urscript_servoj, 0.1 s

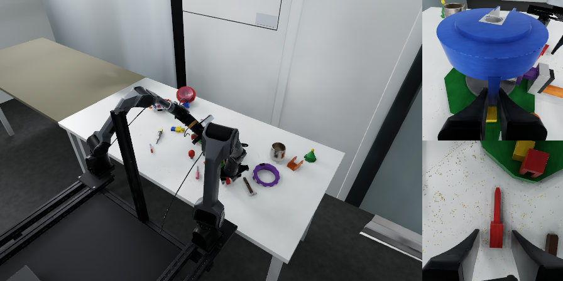R joints 13 102 -41 27 27 -64, 282 -194 21, 14 20 -97, 80 -60 -1, 41. L joints -16 137 -88 99 -58 -51, 421 -18 48, 4 -87 -49, -100 -6 2, 12. Camera -458 -636 948, 63 45 -63, 59 -81 1
servoj([0.2222, 1.7845, -0.7218, 0.4702, 0.4762, -1.1198]) # right
rq_move(151) # right
servoj([-0.2858, 2.3890, -1.5418, 1.7223, -1.0097, -0.8886]) # left
rq_move(224) # left

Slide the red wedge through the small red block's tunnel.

servoj([0.2292, 1.7920, -0.7202, 0.4686, 0.4612, -1.1146]) # right
rq_move(248) # right
rq_move(255) # left
